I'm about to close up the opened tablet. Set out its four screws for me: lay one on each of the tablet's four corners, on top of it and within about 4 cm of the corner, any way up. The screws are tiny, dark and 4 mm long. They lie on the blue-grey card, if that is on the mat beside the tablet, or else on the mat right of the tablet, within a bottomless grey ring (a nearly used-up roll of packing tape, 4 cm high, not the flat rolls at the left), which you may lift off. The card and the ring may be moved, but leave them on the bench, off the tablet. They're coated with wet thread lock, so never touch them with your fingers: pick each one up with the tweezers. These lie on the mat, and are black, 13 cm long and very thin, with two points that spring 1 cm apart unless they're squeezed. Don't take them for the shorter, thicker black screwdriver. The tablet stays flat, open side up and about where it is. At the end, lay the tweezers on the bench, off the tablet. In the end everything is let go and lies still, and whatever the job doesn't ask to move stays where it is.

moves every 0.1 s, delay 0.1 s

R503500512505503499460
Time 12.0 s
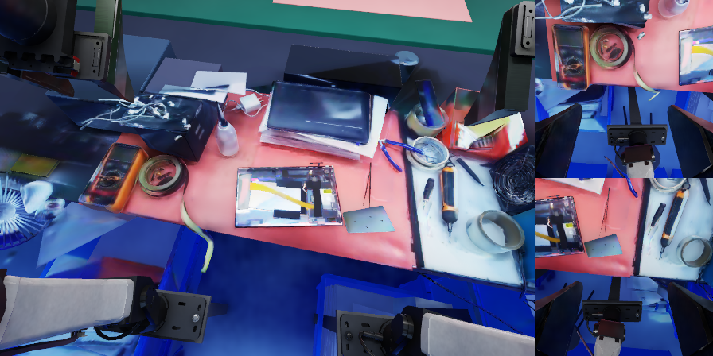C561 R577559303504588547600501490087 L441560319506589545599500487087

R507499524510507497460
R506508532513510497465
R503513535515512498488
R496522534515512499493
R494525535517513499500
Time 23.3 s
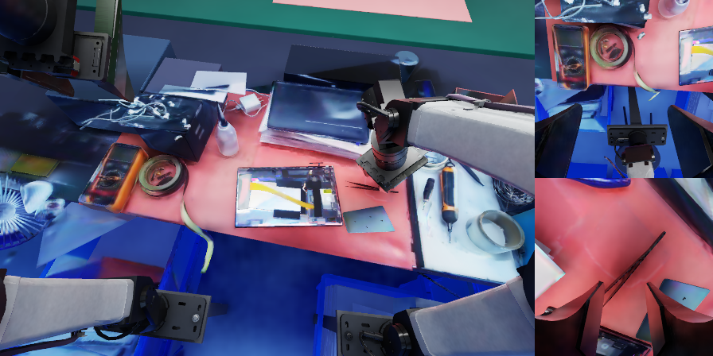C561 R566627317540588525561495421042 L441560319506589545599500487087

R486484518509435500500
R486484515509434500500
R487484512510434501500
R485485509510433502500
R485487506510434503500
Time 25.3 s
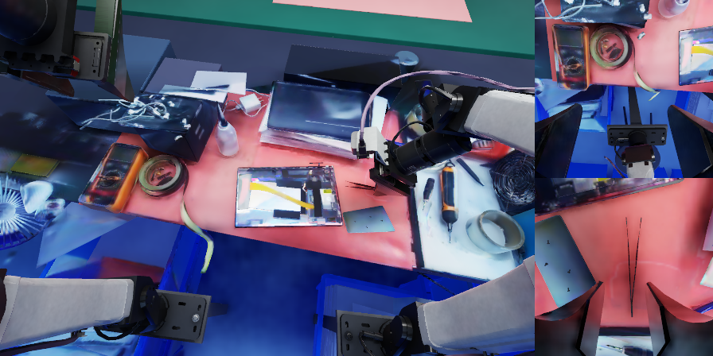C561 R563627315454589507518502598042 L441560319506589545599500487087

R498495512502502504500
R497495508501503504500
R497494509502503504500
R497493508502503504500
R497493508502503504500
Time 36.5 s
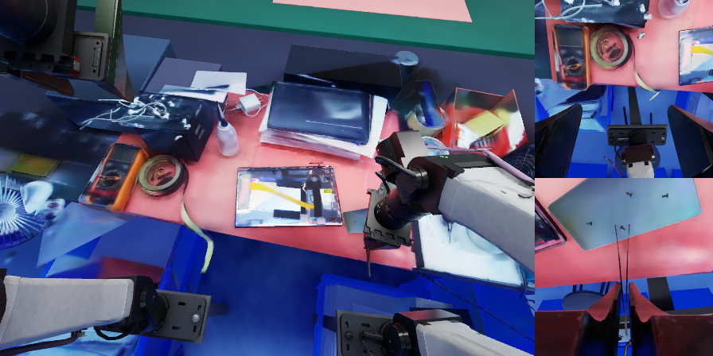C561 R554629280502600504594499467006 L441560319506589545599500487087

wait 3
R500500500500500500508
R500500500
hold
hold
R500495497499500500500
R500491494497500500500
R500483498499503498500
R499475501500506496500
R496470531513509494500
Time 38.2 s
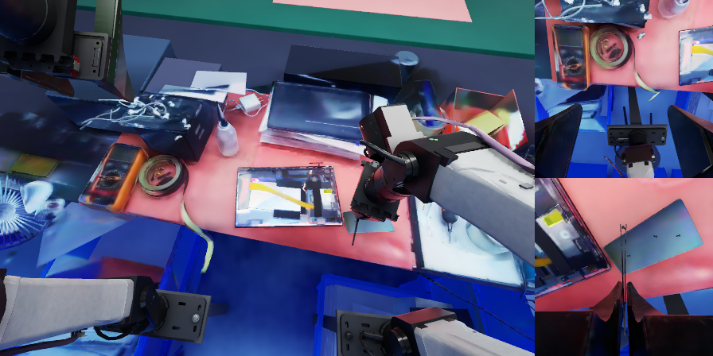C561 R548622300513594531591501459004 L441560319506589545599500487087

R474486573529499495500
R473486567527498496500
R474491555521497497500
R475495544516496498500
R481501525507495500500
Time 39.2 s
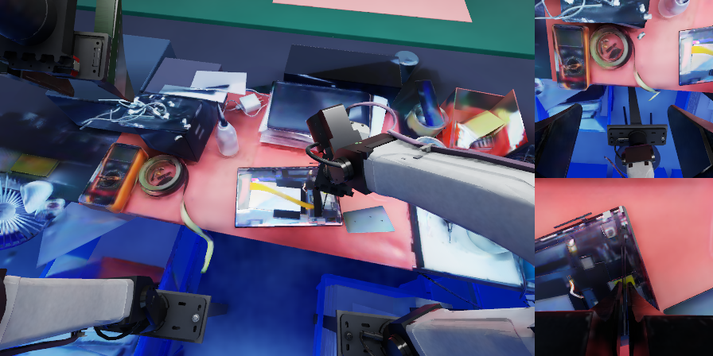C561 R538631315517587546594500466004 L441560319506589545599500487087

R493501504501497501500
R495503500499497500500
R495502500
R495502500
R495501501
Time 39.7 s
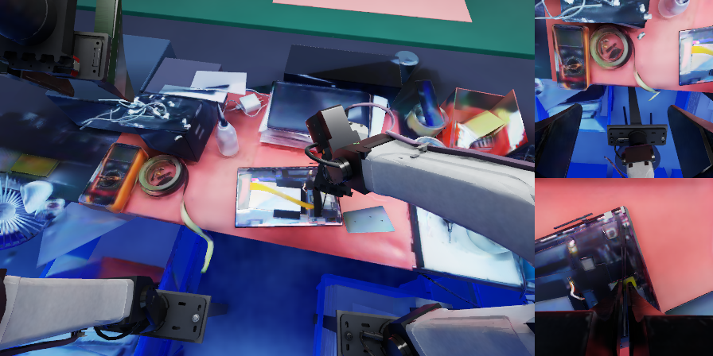C561 R538631315517587545594499467004 L441560319506589545599500487087

R495501501
R495500501
R495500501
R496499501
R497499502
R498499502
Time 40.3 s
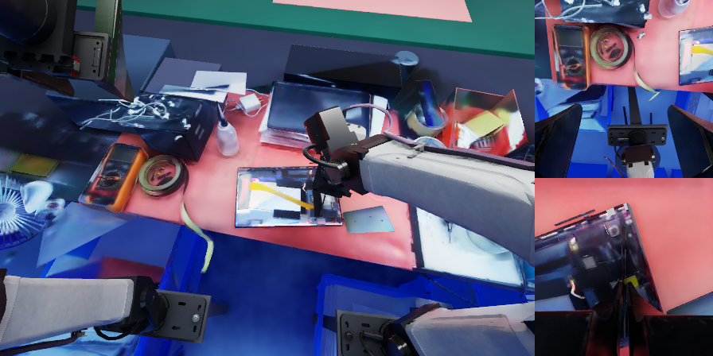C561 R537632315516588545595499468004 L441560319506589545599500487087

R498499502
R498499502
R499499502
R499499502
R499498502
R500498502
R500499502
R500498502
R500499502
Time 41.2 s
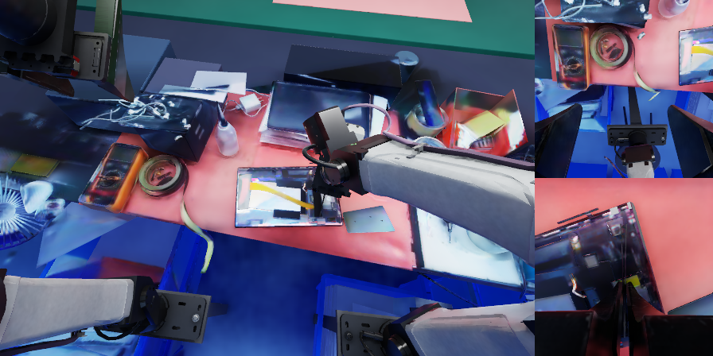C561 R537632315515588545595499469004 L441560319506589545599500487087

hold
hold
R500500500500500500514
R500500499500500500505
hold
hold
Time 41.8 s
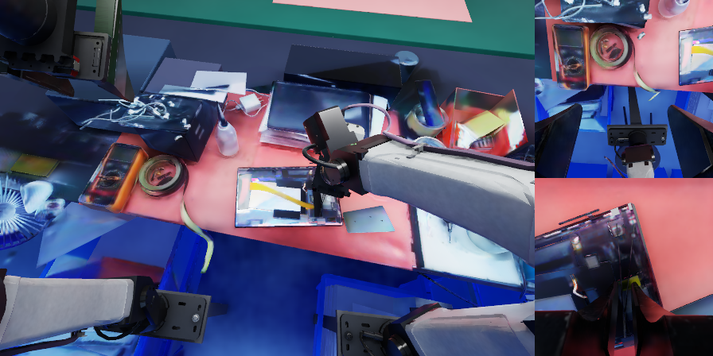C561 R537632315515588545595499469008 L441560319506589545599500487087

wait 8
R501497498
R502493497498500499500
R504488486494500499500
R506483475489499499500
R506479464485498502500
R505477456482498505500
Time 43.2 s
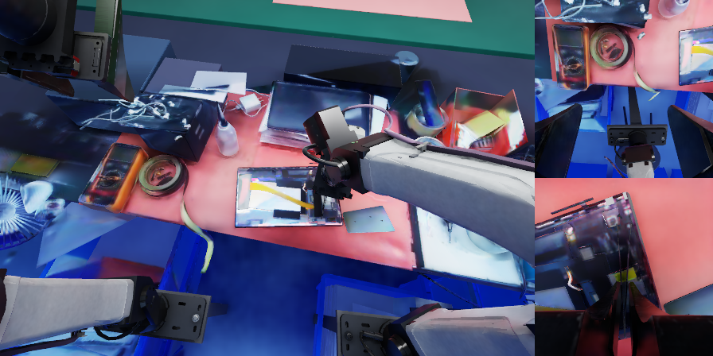C561 R537630311515591540595497470008 L441560319506589545599500487087

R509479446479498506500
R513482439476498506500
R517482437476498506500
R519482437476498506500
R518485443479499506500
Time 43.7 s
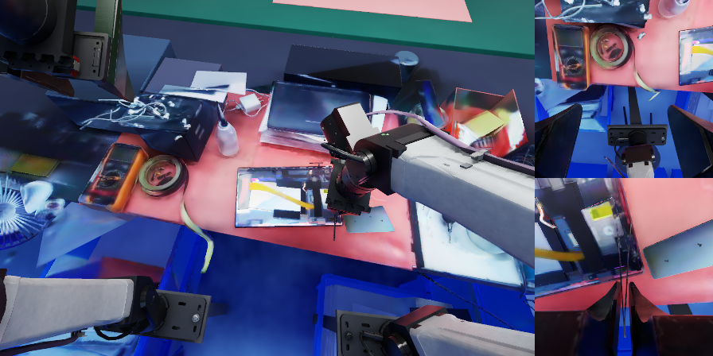C561 R540623295507598521596499473008 L441560319506589545599500487087

R518488448482499506500
R516495459487500504500
R515500468491501503500
R511505481495502502500
R509508491498504501500
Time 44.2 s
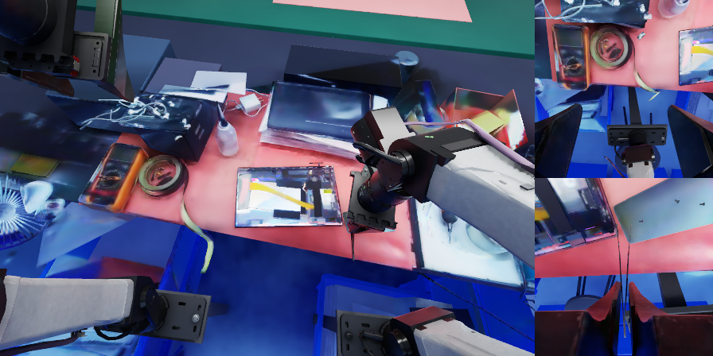C561 R546621286502599512596502472008 L441560319506589545599500487087

R505509493498503501500
R503509494
R503508491497502500500
R504507488495502500500
R504504489496502500500
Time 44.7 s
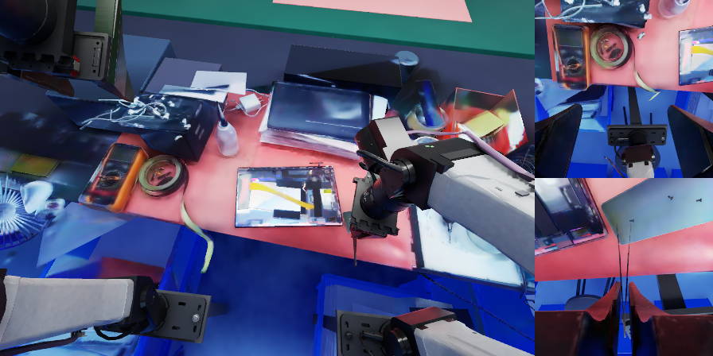C561 R547624284502599511596501471008 L441560319506589545599500487087

R503504490496502500500
R503503491497502500500
R503502492497502500500
R503502493497502500500
R503502493497502500500
R502501493497501500500
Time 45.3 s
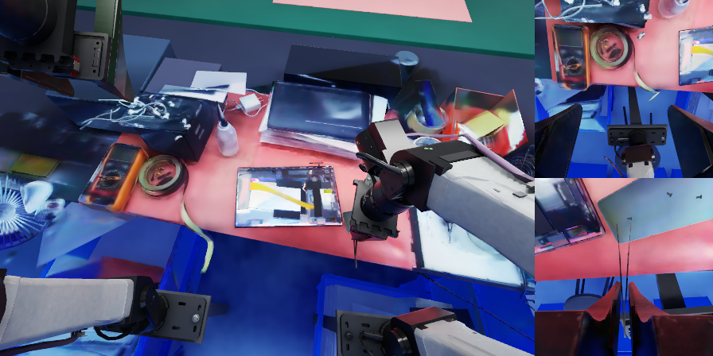C561 R547625283503600510595501470008 L441560319506589545599500487087

R501501494
R501500495
R501500495
R501500495
R500500496
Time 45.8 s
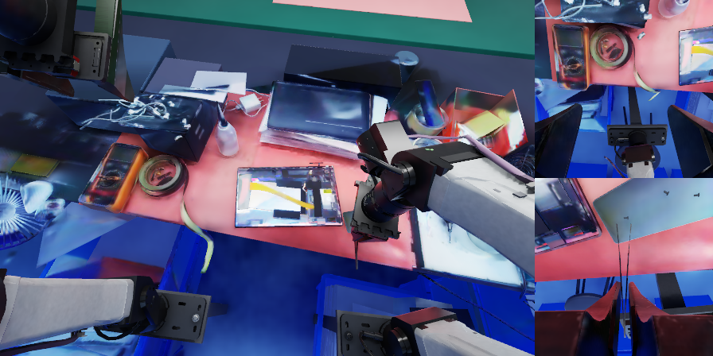C561 R548625283502600509595500469008 L441560319506589545599500487087

R500499496
R500499497
hold
hold
hold
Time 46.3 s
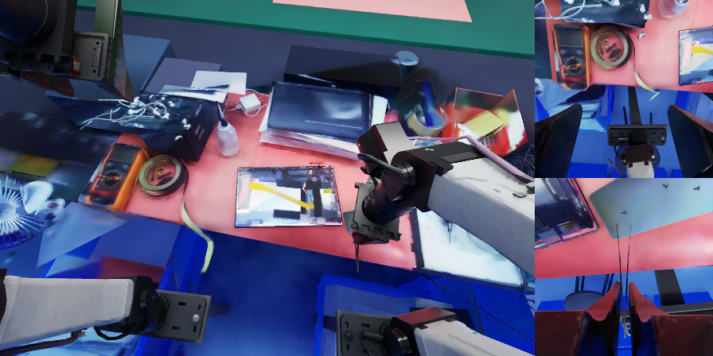C561 R548625282503600507595500469008 L441560319506589545599500487087

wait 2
R500502505502501501500
R501505509503502501500
R501507509503502501500
R500509510503501500500
R499510511503501500500
R499511512
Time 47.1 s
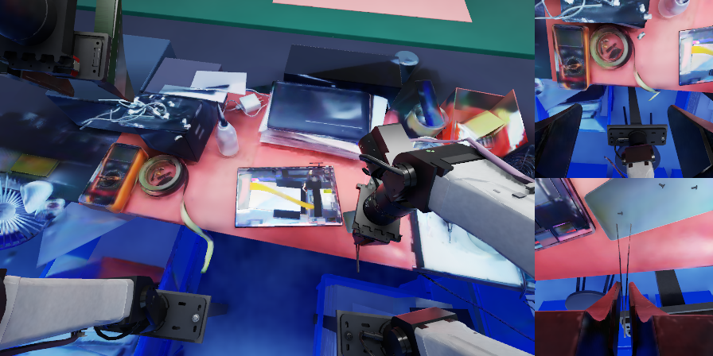C561 R548626281502600507595500468008 L441560319506589545599500487087

R499511508502500500500
R500511506501500500500
R500509506
R499507507
R499505508
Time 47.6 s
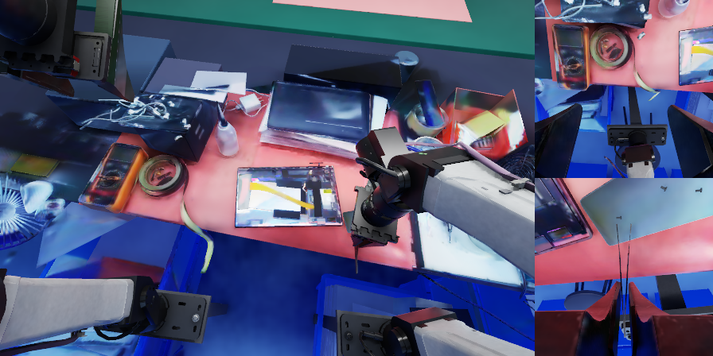C561 R548628281503600505595499468008 L441560319506589545599500487087

R499505508
R499505508
R499505508
R499504507
R500502505
R500501503
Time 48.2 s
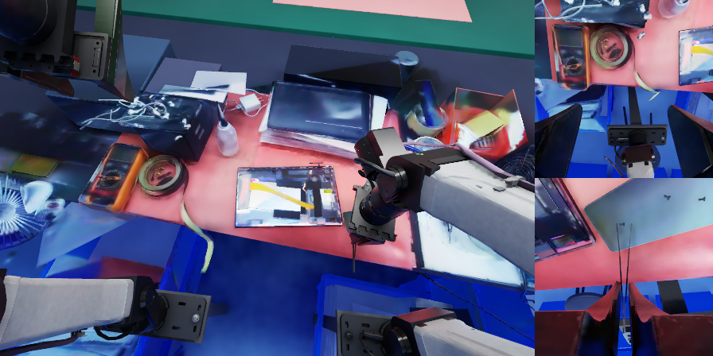C561 R548629283502600507595500468008 L441560319506589545599500487087

hold
hold
hold
hold
R500501500
R500502501
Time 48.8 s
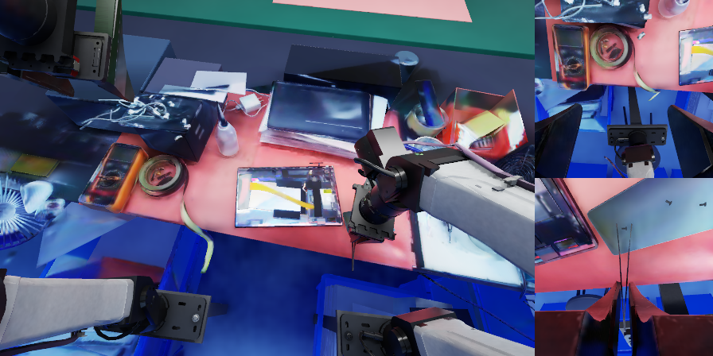C561 R548630283502600507595500468008 L441560319506589545599500487087

R500502500
R501502499
hold
hold
hold
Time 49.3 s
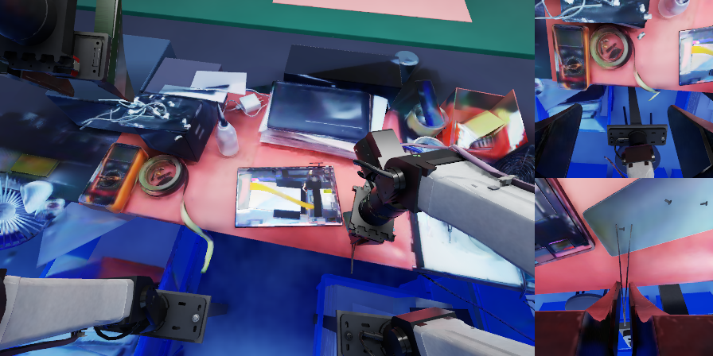C561 R548631283502600506595500468008 L441560319506589545599500487087

R500499502
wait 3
R499500502502500500500
R499501504
R500502502
R500503499
R500502498
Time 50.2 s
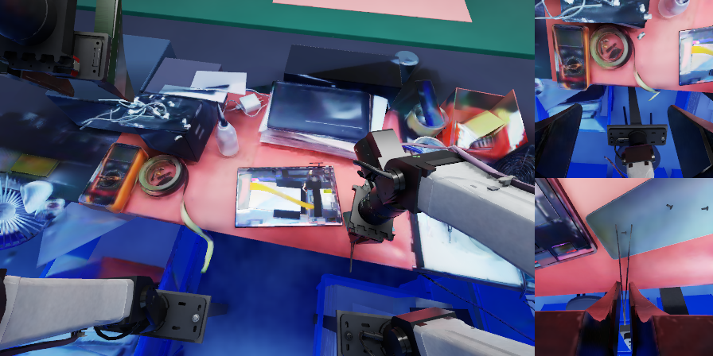C561 R548631283502600508595500468008 L441560319506589545599500487087

hold
hold
R500499502
hold
hold
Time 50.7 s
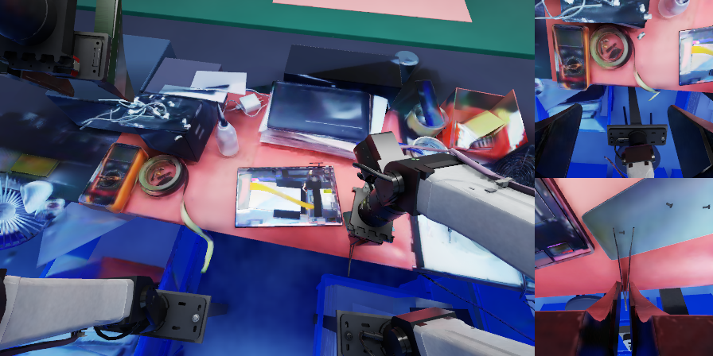C561 R548632283502600507595500468008 L441560319506589545599500487087

hold
hold
hold
hold
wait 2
R500500499499500500527
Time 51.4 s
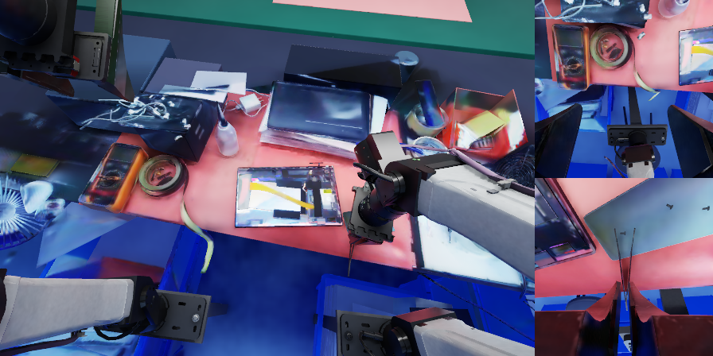C561 R548632283502600508595501468008 L441560319506589545599500487087

R500500499499500500527
R500500499500500500517
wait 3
R500497500
R500495500
R503495507507502497500
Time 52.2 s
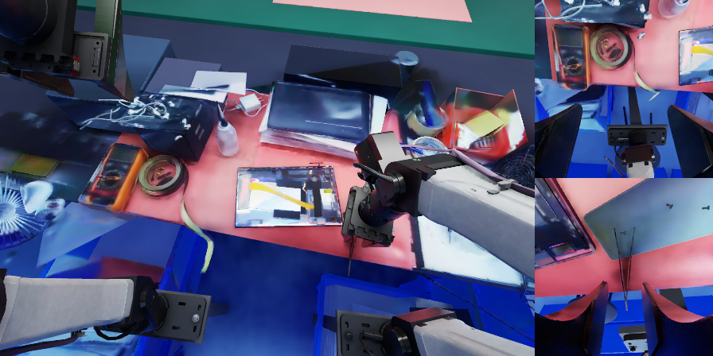C561 R548631283502600509595501468035 L441560319506589545599500487087

R505495514514505493500
R508494518523508489500
R510493521530510486500
R509494517531509487500
R508494514530508489500
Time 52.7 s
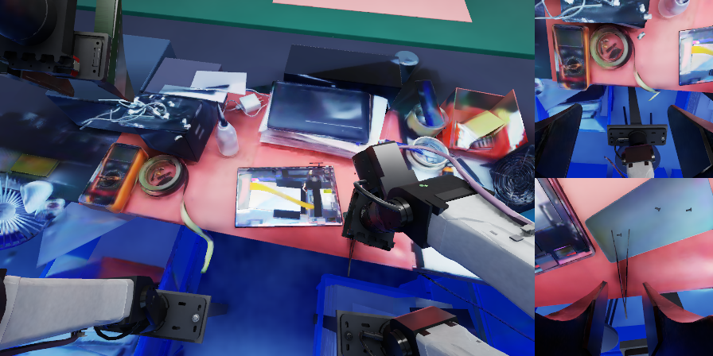C561 R550630284512594532594500465035 L441560319506589545599500487087

R501499507522503493500
R496503501515499496500
R494505500508497499500
R495505501503498501500
R498503504
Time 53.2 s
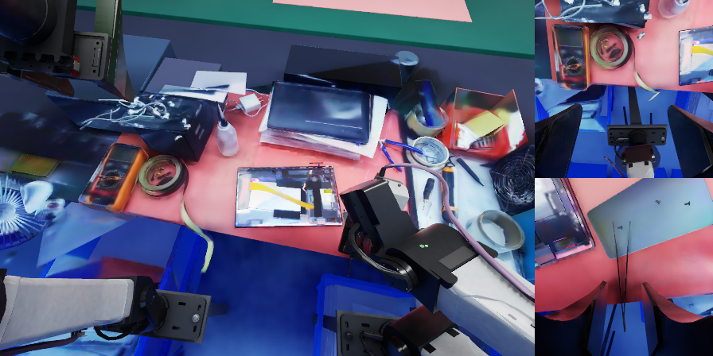C561 R549632282515588545595500468035 L441560319506589545599500487087

R498503505
R499504503501500500500
R499504501500500499500
R499502503
R499502503
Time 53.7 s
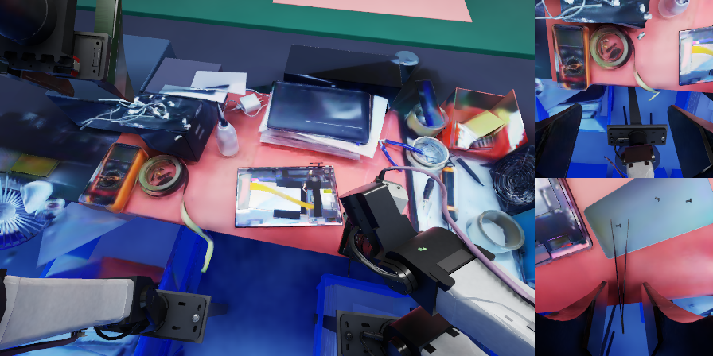C561 R549633281515588545595500468035 L441560319506589545599500487087

R499502503
R499501503
R499501503
R499501503
R499501503
R499500503
R500500503
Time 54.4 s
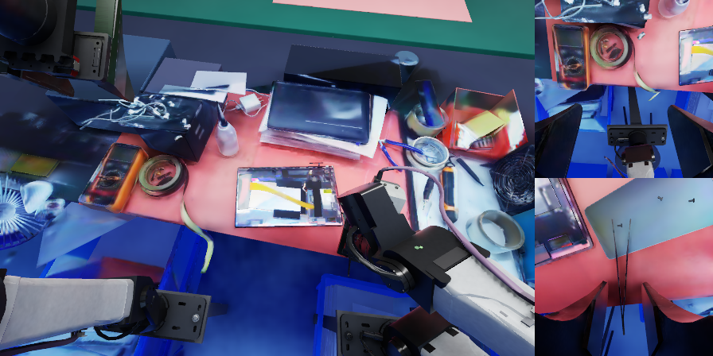C561 R548634282515588545595500469035 L441560319506589545599500487087

R501500502
hold
hold
hold
hold
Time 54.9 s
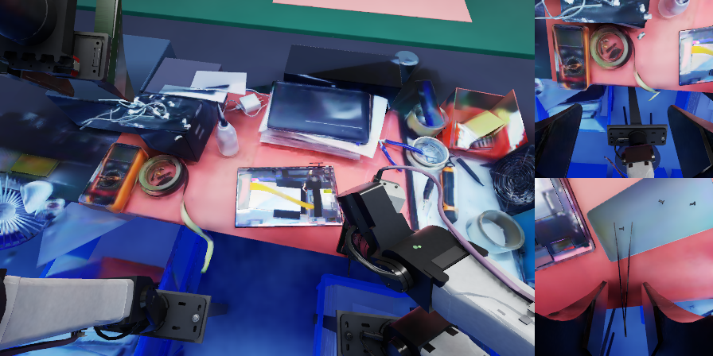C561 R548634282516587546595500468035 L441560319506589545599500487087

R501500499500500500474
R500500499500500500474
R500500500500500500485
hold
hold
